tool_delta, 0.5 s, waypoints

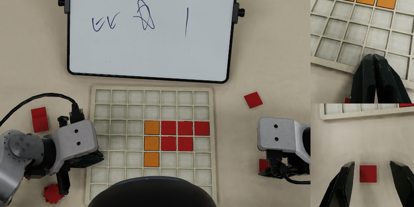R 196 835 255, -55 83 1, 5 1 100, 46. L -83 850 260, 69 70 17, 23 1 -97, 2. Camera 864, 2 92 39, 100 -2 0

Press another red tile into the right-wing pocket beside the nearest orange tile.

R480494499499502501499 L497503502499499498500
